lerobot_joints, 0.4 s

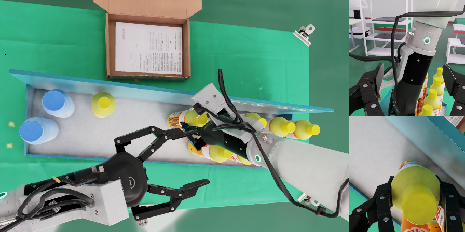R joints 122 -75 -111 79 -96 -52 122, 475 -57 187, 23 17 -96, 59 -81 -1, 48. L joints -71 43 45 -53 26 81 17, 410 20 445, 22 -98 0, -98 -22 0, 75. Camera 464 180 889, 2 -26 -96, -3 -96 26
{"right_j1.pos": 121.5, "right_j2.pos": -74.6, "right_j3.pos": -111.4, "right_j4.pos": 79.4, "right_j5.pos": -95.9, "right_j6.pos": -52.5, "right_j7.pos": 121.9, "right_grip.pos": 45, "left_j1.pos": -71.0, "left_j2.pos": 43.2, "left_j3.pos": 45.3, "left_j4.pos": -53.3, "left_j5.pos": 26.3, "left_j6.pos": 80.6, "left_j7.pos": 17.5, "left_grip.pos": 70}

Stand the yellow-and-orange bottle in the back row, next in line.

{"right_j1.pos": 121.5, "right_j2.pos": -74.7, "right_j3.pos": -111.2, "right_j4.pos": 79.2, "right_j5.pos": -96.0, "right_j6.pos": -52.5, "right_j7.pos": 121.8, "right_grip.pos": 29, "left_j1.pos": -71.4, "left_j2.pos": 43.0, "left_j3.pos": 45.6, "left_j4.pos": -53.4, "left_j5.pos": 26.0, "left_j6.pos": 80.4, "left_j7.pos": 17.4, "left_grip.pos": 71}
